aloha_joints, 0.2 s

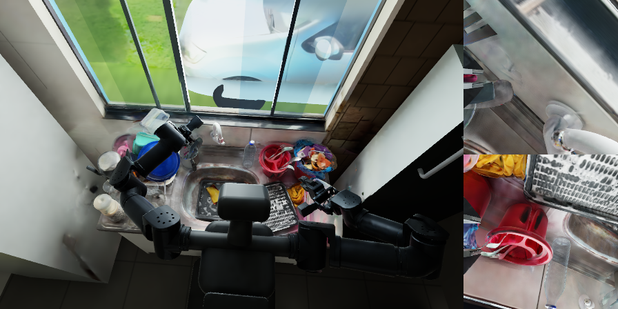R joints -26 -111 66 -143 22 11 -3, 359 -297 313, 72 41 -56, 40 42 82, 29. L joints -59 49 -54 -97 35 72 -22, 586 277 276, 51 -15 -85, -66 -70 -27, 9. Camera -182 21 1385, 53 2 -85, 7 -100 1
[-1.025, 0.851, -0.941, -1.698, 0.605, 1.259, -0.386, 0.08, -0.460, -1.936, 1.144, -2.494, 0.381, 0.198, -0.060, 0.28]

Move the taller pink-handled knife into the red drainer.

[-1.006, 0.902, -0.838, -1.821, 0.665, 1.293, -0.325, 0.00, -0.460, -1.936, 1.144, -2.494, 0.381, 0.198, -0.060, 0.28]
